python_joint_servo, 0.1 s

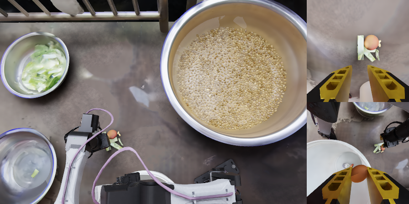R joints 62 98 122 -87 -3 -6, 161 18 321, 16 44 -88, 93 -36 -1, 28. L joints -33 129 119 -80 0 -23, 369 73 94, 0 0 -100, -17 -99 0, 34. Camera 192 -170 1083, 23 -5 -97, -47 -88 -7
right.servo_j([1.085, 1.712, 2.137, -1.511, -0.060, -0.098])
right.gripper.move(0.028)
left.servo_j([-0.572, 2.259, 2.085, -1.397, 0.000, -0.399])
left.gripper.move(0.034)

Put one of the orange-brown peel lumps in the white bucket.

right.servo_j([1.104, 1.669, 2.127, -1.505, -0.025, -0.036])
right.gripper.move(0.024)
left.servo_j([-0.583, 2.268, 2.084, -1.385, 0.001, -0.422])
left.gripper.move(0.035)
